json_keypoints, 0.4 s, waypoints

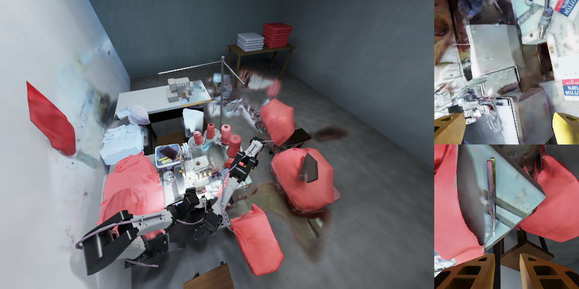R 248 -523 122, -22 18 -96, -74 -67 4, 19. L 187 -116 145, 61 -38 -70, -69 18 -70, 67. Camera -83 -173 976, 57 -20 -80, -32 -95 0
{"right": {"points": [273.7, -544.6, 237.6, 262.3, -510.5, 121.5, 233.5, -536.5, 123.2]}, "left": {"points": [114.7, -69.9, 228.9, 157.3, -108.4, 114.9, 217.5, -123.6, 175.6]}}

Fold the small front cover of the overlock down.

{"right": {"points": [273.6, -544.8, 237.5, 262.5, -510.2, 121.5, 233.2, -536.7, 123.1]}, "left": {"points": [123.7, -112.1, 196.2, 180.9, -141.9, 86.4, 230.5, -165.7, 152.0]}}
